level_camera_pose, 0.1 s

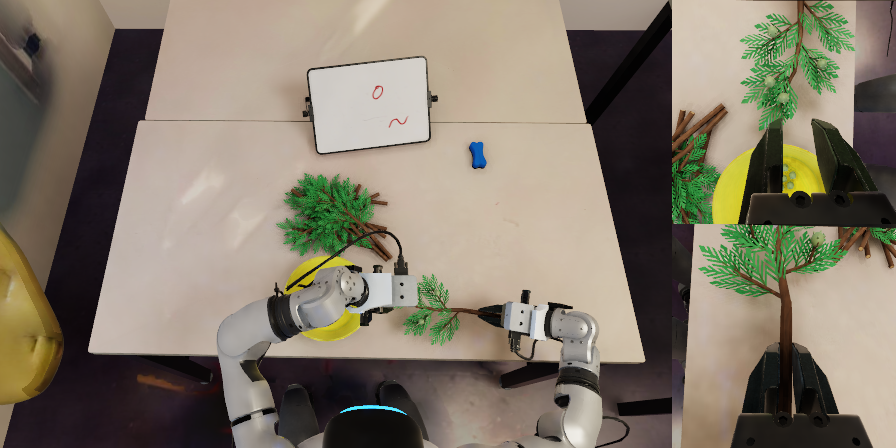R 277 938 214, -78 56 28, 17 -24 96, 9. L 85 854 222, 51 85 13, 0 15 -99, 22. Camera 1008, -1 92 40, 100 1 0
R569735303422556528517476596009 L521713305551585513500515401022

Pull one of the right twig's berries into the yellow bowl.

R569735303422556528517476596000 L523715307551585513500515401022
